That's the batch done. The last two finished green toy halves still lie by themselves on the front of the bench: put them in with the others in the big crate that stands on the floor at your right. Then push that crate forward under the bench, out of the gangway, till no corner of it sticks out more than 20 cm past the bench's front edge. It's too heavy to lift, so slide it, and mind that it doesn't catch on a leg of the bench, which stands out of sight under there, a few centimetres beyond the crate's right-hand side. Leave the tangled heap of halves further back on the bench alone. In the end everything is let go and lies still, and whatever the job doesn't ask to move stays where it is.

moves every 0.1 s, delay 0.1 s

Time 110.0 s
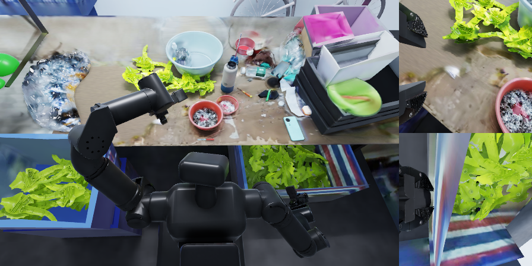C561 R681853331556564552574433503000e617742255 L453718398480587544551548429059e427632314

R499486520505498499500
R499484523506498499500
R499482526506497499500
R498480528507497499500
R498480529507497498500
R498480530507497498500
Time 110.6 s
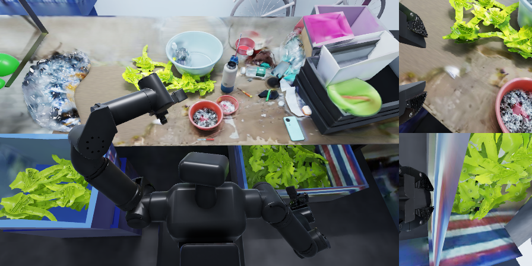C561 R681852332556564553574432503000e617742254 L453718398480587544551548429059e427632314

R497479531507497499500
R497479531507497499500
R497479531507497499500
R497478531508497499500
R497478531508497499500
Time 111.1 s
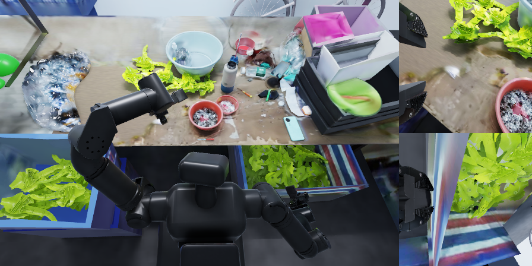C561 R681851333556563553573432503000e618741254 L453718398480587544551548429059e427632314

R497478531507497499500
R497478532507497499500
R497479533507497499500
R497480533507497499500
R497481532507498499500
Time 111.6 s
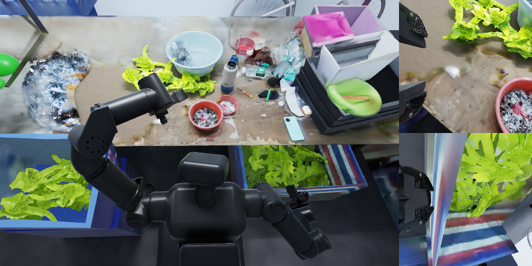C561 R680849334556562554573432502000e618741253 L453718398480587544551548429059e427632314

R497481532507498499500
R497480533507498499500
R496480533507497499500
R496480534507497499500
R496480534507497499500
